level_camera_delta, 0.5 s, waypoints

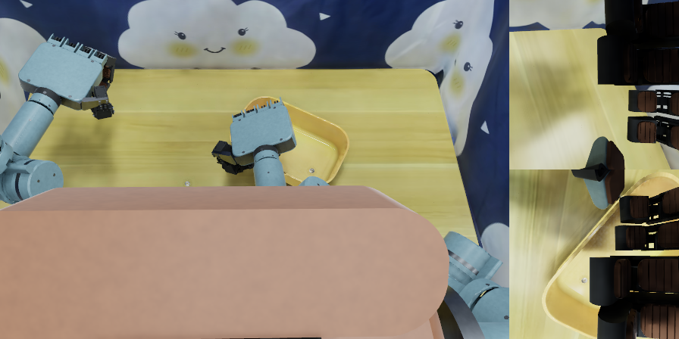R 13 754 408, 20 96 -17, -28 -11 -95, 7, tips -70 -82 99, -69 -100 105, -45 -104 99, -14 -81 62, 5 -92 52. L -292 679 497, -15 99 2, -10 -4 99, 21, tips -72 82 101, -70 109 105, -48 122 106, -12 82 60, 8 91 52. Camera 846, 1 90 44, 100 -1 0

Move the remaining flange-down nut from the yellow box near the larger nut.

R497502496500496500499t500500501i500499500m500500500r500500500l500500501 L500500499500500500501t501501499i501499499m500499500r500501501l500500501
